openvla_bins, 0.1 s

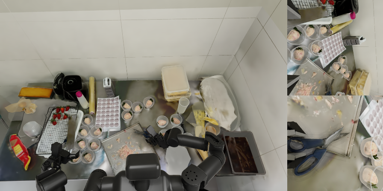R 43 340 1360, -43 11 90, 69 -60 40, 36. L -448 325 1090, 29 -32 90, 94 30 -19, 107. Camera 1345, 0 -55 -83

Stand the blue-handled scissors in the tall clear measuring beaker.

126 124 122 127 129 128 35 128 128 128 128 128 128 255
